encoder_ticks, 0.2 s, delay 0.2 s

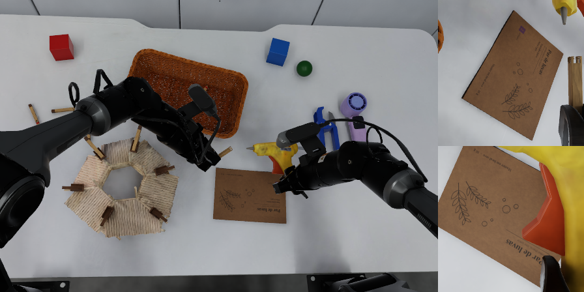R joints 11 80 -35 15 37 -23, 235 -208 125, 17 24 -96, 40 -90 -16, 29. L joints -34 112 -73 -55 51 59, 268 -38 164, -16 -66 -74, -78 -37 50, 6. Camera 3 7 862, 38 -8 -92, -2 -100 7
2176,2964,1647,2216,2468,1789,29,1663,3319,1218,1421,2630,2723,6

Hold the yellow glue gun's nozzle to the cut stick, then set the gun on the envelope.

2211,2955,1628,2215,2475,1834,0,1663,3319,1218,1421,2630,2723,0
